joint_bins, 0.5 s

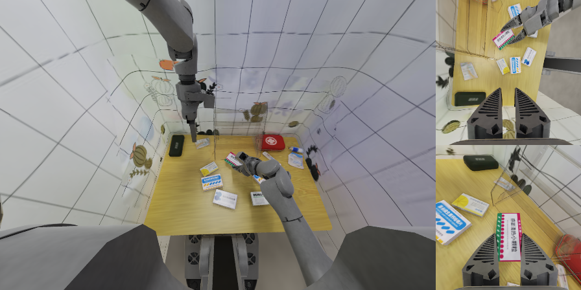R joints -76 -7 -17 -127 -57 -45 51, 425 -94 67, 55 26 -79, 72 -62 30, 69. L joints -82 10 151 -95 -86 38 -52, 434 141 305, -22 4 -98, -97 -15 21, 36. Base. Head 0 53. Camera 53 25 745, 60 1 -80, 1 -100 0

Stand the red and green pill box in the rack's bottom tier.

108 91 120 112 111 169 103 140 128 128 128 128 128 128 128 77 128 128 128 128 128
